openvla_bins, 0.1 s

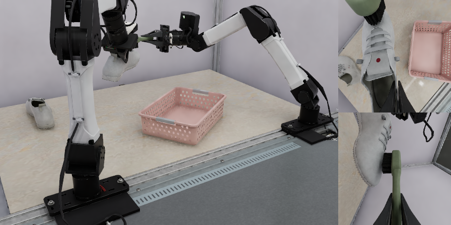R -94 -279 1330, -92 9 -39, 4 -95 -31, 14. L -143 -172 1142, 9 58 81, 95 20 -25, 6. Camera 555, 0 -92 -40

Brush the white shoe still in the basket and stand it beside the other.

129 129 132 121 126 130 0 128 128 128 128 128 128 0
